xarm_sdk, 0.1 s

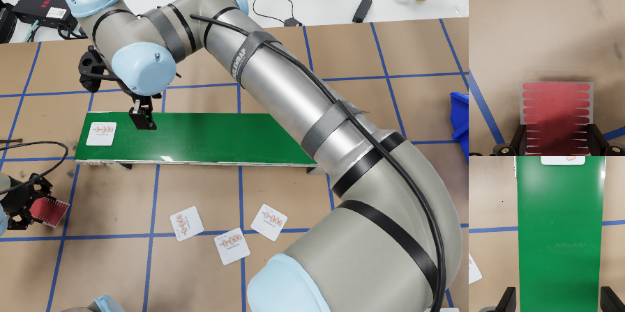R 560 189 211, -1 1 -100, 100 -6 -1, 82. L 383 522 39, 0 0 -100, 93 -36 0, 60. Camera 173 -22 811, 41 4 -91, -2 -100 -5
right.set_servo_cartesian([560.4, 188.6, 210.6, -179.5, -0.4, 86.7])
right.set_gripper_position(798)
left.set_servo_cartesian([382.9, 522.4, 39.0, 179.8, 0.0, 68.7])
left.set_gripper_position(578)

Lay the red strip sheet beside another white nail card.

right.set_servo_cartesian([560.5, 188.6, 210.7, -179.5, -0.4, 86.8])
right.set_gripper_position(803)
left.set_servo_cartesian([390.1, 452.4, 39.4, 179.9, 0.0, 61.7])
left.set_gripper_position(476)
